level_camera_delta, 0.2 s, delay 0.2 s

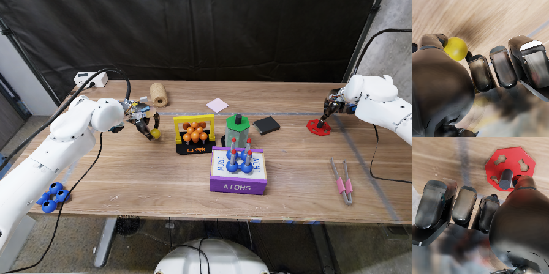R 460 570 634, -1 100 0, -55 -1 -83, 38, tips -24 -136 242, -22 -187 243, -3 -138 146, 20 -138 142, 36 -148 131. L -194 560 543, 6 100 -1, 1 0 100, 35, tips -31 145 230, -32 190 231, -6 148 137, 11 154 131, 27 162 117. Camera 631, -1 73 68, 100 1 0

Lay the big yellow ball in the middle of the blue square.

R500500500500500500503t500499500i500500500m500500500 L559420473501500500491m500500500r500500500
